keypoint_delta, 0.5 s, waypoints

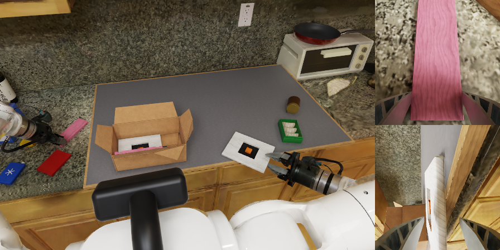R 281 670 516, -75 19 64, 14 98 -12, 42. L -520 723 658, 22 86 46, 91 0 -42, 52. Camera 735, 0 69 72, 100 0 0

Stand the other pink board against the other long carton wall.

R519449486499494498501503500 L500500500463500517537499483
